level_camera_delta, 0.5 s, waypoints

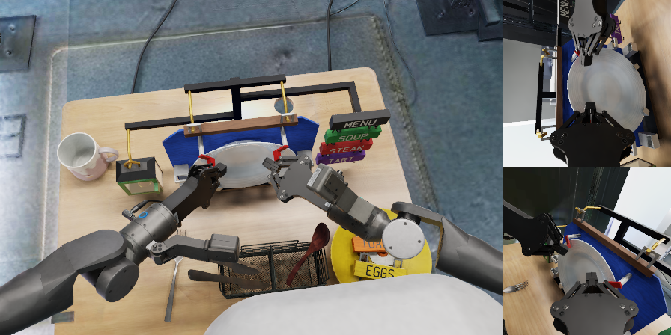R 29 692 276, -80 17 58, 53 -26 81, 0. L -53 695 266, 60 35 73, -2 91 -42, 0. Camera 912, 0 93 36, 100 0 0

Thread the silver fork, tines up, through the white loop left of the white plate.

R502501490500500500500 L502499490500500500500
